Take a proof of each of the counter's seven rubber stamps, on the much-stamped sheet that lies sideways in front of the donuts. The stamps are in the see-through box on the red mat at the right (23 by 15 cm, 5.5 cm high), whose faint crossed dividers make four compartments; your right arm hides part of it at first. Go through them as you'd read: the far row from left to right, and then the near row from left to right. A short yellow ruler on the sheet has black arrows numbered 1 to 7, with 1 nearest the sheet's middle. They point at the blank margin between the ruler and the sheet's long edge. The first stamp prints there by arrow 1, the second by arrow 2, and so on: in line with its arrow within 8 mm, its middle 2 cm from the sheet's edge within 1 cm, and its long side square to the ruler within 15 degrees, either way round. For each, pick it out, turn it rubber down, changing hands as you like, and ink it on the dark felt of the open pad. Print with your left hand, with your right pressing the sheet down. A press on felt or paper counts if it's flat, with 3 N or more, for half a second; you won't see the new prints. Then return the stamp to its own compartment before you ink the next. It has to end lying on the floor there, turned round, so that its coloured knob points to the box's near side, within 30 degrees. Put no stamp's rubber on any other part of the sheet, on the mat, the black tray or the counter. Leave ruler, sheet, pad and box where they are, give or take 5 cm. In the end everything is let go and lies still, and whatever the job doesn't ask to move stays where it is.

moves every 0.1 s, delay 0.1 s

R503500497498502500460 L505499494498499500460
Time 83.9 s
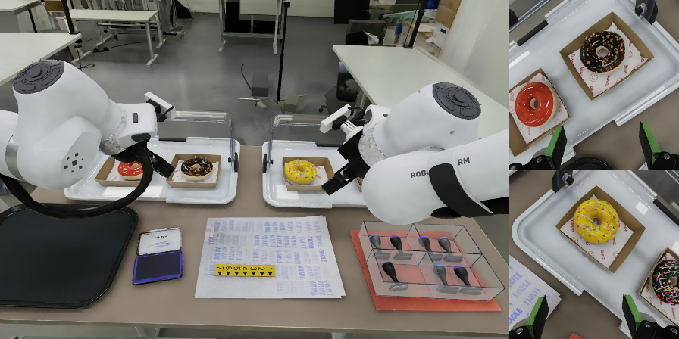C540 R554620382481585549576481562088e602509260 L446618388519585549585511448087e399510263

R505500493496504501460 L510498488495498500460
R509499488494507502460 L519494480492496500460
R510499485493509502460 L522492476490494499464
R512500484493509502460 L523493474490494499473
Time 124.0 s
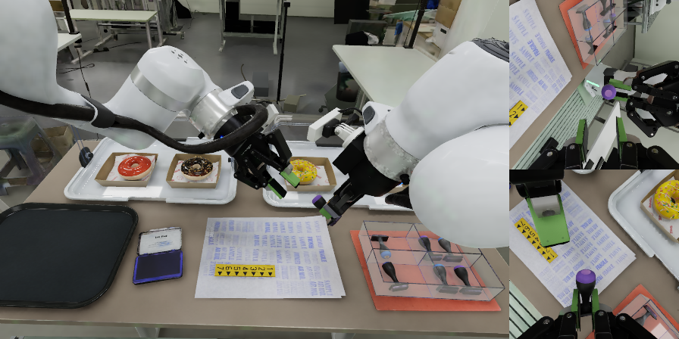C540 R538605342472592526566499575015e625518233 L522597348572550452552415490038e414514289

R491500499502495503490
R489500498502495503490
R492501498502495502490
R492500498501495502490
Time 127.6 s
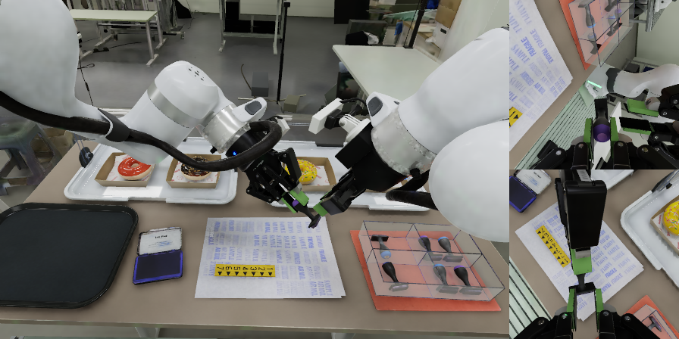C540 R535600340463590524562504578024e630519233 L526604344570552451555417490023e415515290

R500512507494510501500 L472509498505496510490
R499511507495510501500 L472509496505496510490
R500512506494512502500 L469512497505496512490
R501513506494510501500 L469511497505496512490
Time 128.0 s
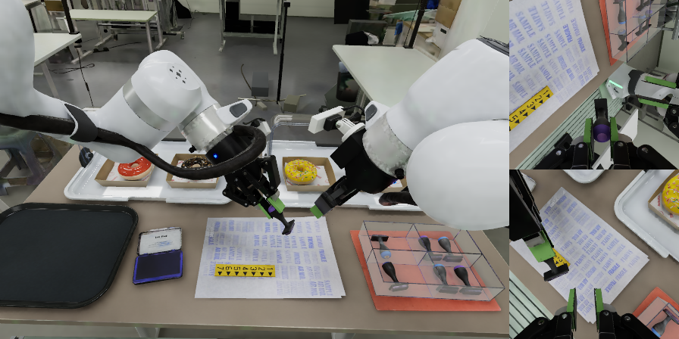C540 R535605343464591521574513566024e625516236 L514608343563566459568428488023e411512281

R499513507494510501500 L469510497505496511490
R499512506493512501500 L468512498506496513490
R500512507494511501500 L469511497505496512490
R500512507494511501500 L470509496505496512490
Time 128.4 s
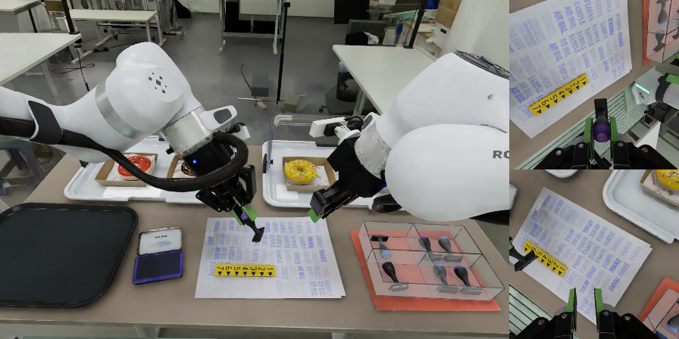C540 R535611345466592518583521552024e620514241 L501612342553579468580442487023e406510272

R500512507493512501500 L468512498506496512490
R500512506494511501500 L469512498506496512490
R499512507494511501500 L469510496505496511490
R499513506493512501500 L467511497505496513490
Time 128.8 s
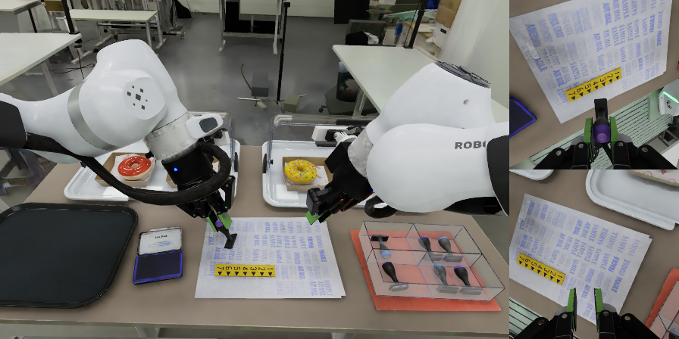C540 R535617348466593515590527535024e615512246 L488616341540589477589456489023e403510263

R500512507494510501500 L469511498505496512490
R499512507494510501500 L470510498506496512490
R500513506493512502500 L468511498506496512490
R500512506494511501500 L469510498506496511490
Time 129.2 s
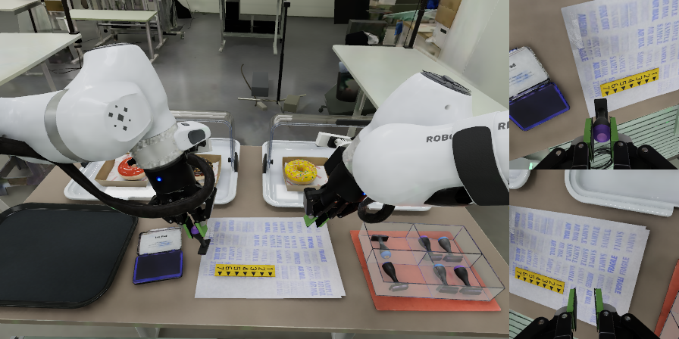C540 R535622350466594511593532517024e610510252 L475621340525596486596473492023e401510255

R499512508494511501500 L470510498505496511490
R499512507493512502500 L467511498506496513490
R499512507494510502500 L470510498505496512490
R500514508493512502500 L476509498505497509490
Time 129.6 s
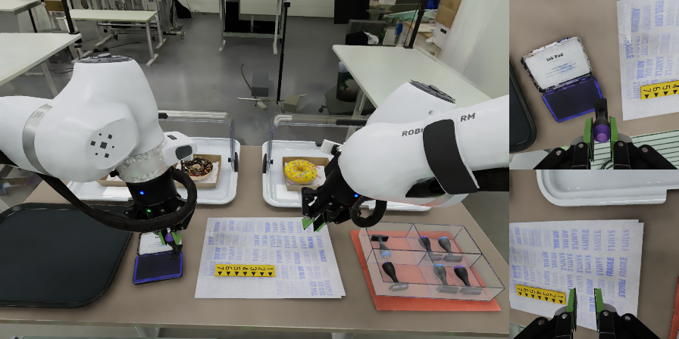C540 R535628352466594508594535498024e606509258 L462625339510599495599490496023e401512248

R499514507492513502500 L480509499504498508490
R499511506494509501500 L485508500503498506490
R499509506495508501500 L494508501502499503490
R499508505495509501500 L499509502
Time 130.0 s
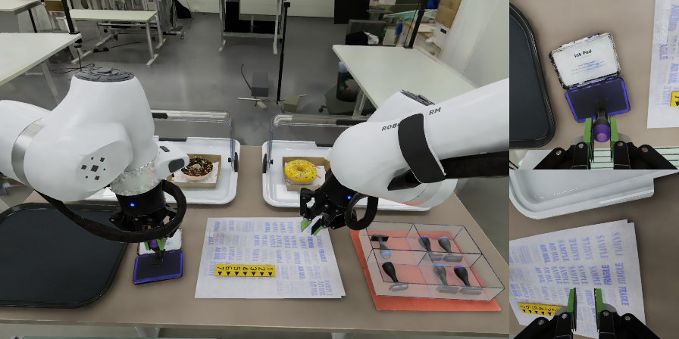C540 R535634355465593504591536479024e602509265 L455628338500600499600500499023e401513244

R500510505495508501500 L499510502
R499508505496507501500 L499508502
R499502503498504501500 L499504501
R500502502498503501500 L499505500
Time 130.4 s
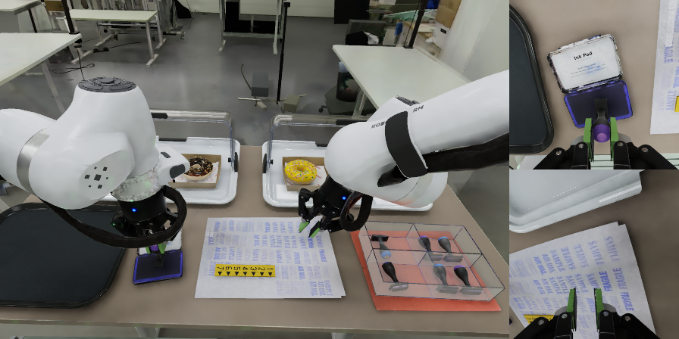C540 R535637357464593502588535468024e600510269 L455631339500600500600500499023e402512246

R500504503497505501500 L499507500
R499506504496506501500 L499508500
R499503503498503500500 L500505500
R499500501 L500503500
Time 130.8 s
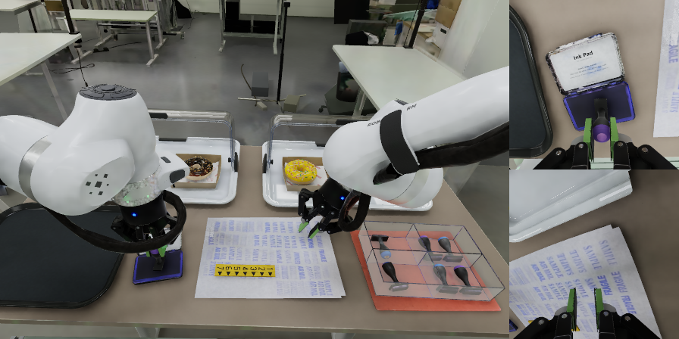C540 R535639358463593501585535461024e599510271 L454634338500600500600500499023e402512247

L500503500
L500503500
L500502500
L500502500
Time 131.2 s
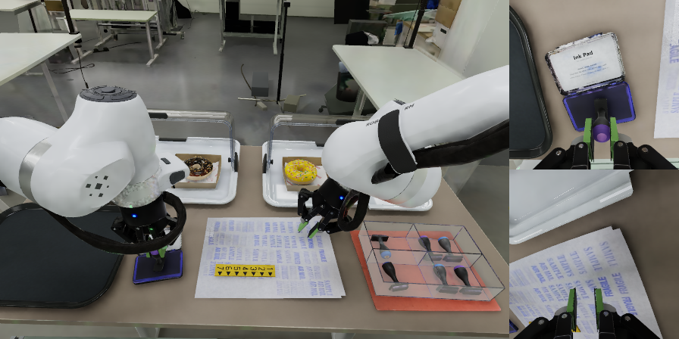C540 R535639358463593501585535460024e598510272 L454634338500600500600500499023e402512247

L500502500
L500502500
L500502500
L499502500
L499502500
L499502499
L499502499
L499502499
L499502499
L499502499
L499502499
hold
L499502499
hold
R500501500 L499496499
L499491499
L506483498
L513477498
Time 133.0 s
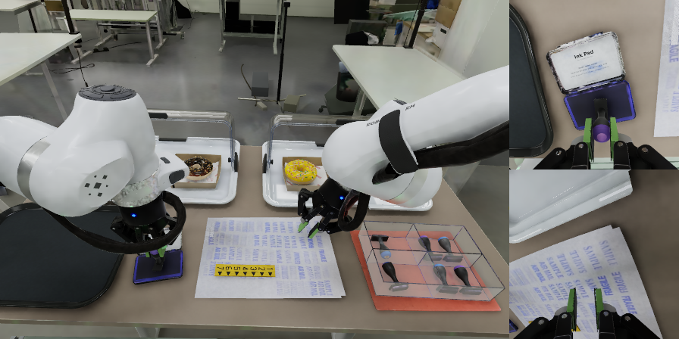C540 R535639358463593501585535460024e598510272 L455633338500600500600500499023e402512246

L525485495
L532495493
L533500493
L532498495
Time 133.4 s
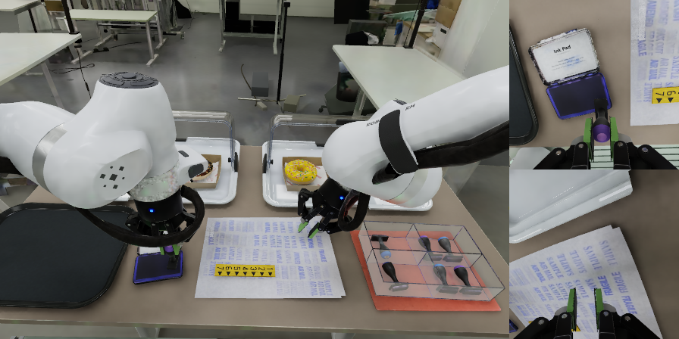C540 R535639358463593501585535460024e598510272 L465628336500600500600500499023e403512246

L532497495
L536498493
L524498496
L522498498
